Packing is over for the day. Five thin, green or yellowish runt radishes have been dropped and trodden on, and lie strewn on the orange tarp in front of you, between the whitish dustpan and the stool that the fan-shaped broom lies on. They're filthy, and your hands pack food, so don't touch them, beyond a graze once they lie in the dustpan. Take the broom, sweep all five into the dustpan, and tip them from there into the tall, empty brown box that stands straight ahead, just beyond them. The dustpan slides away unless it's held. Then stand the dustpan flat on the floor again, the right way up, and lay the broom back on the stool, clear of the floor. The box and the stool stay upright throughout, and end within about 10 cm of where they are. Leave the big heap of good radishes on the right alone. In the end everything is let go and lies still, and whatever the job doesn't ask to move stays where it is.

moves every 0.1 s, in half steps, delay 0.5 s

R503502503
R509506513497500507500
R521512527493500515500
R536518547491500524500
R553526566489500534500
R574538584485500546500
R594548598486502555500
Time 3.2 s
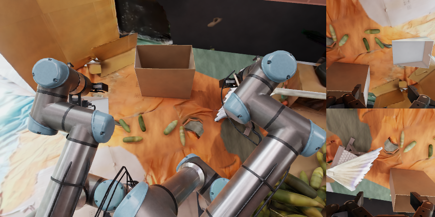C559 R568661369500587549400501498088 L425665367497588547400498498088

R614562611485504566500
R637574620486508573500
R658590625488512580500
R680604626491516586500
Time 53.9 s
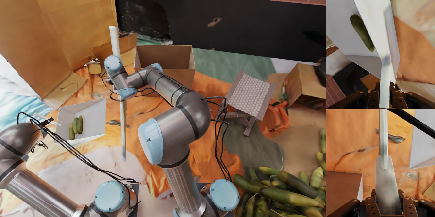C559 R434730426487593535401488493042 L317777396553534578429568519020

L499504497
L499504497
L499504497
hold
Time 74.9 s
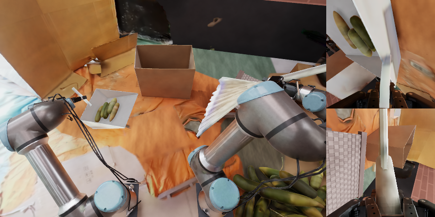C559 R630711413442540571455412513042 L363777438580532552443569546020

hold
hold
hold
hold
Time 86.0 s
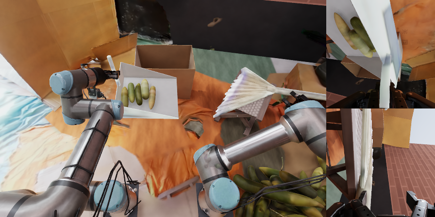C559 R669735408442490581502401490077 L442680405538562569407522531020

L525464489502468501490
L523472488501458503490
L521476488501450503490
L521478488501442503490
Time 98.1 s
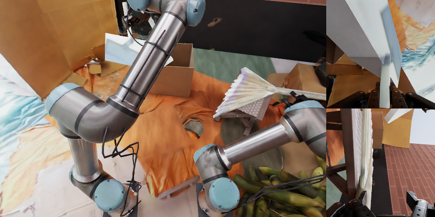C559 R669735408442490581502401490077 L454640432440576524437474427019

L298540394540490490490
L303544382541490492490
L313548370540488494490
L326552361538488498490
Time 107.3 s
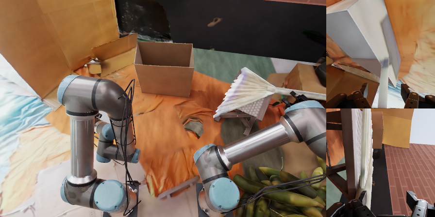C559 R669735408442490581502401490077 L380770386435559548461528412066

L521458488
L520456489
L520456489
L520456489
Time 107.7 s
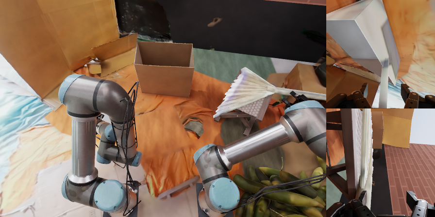C559 R669735408442490581502401490077 L384767384435559548461528412066

L518464490
L515470491
L510480493
L506488496
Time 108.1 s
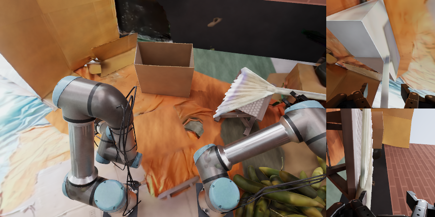C559 R669735408442490581502401490077 L386762382435559548461528412066

L503492499
L503496499
hold
hold
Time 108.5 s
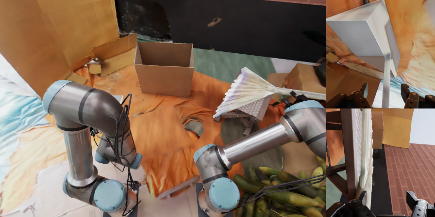C559 R669735408442490581502401490077 L388758381435559548461528412066

hold
hold
hold
hold
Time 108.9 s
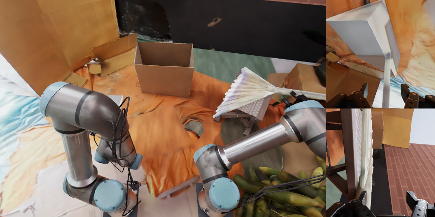C559 R669735408442490581502401490077 L389757381435559548461528412066

hold
hold
hold
hold
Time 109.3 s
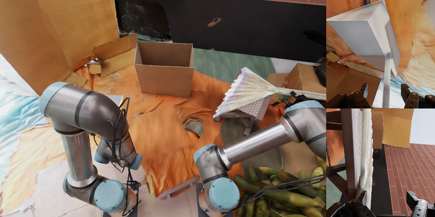C559 R669735408442490581502401490077 L389756381435559548461528412066

hold
hold
hold
hold
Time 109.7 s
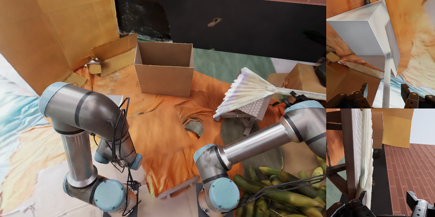C559 R669735408442490581502401490077 L389756381435559548461528412066

hold
hold
hold
hold
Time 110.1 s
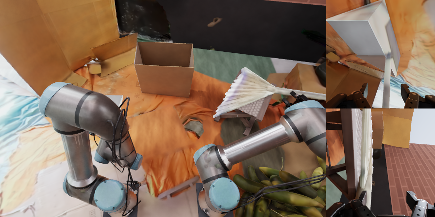C559 R669735408442490581502401490077 L389756381435558548461528412066

done
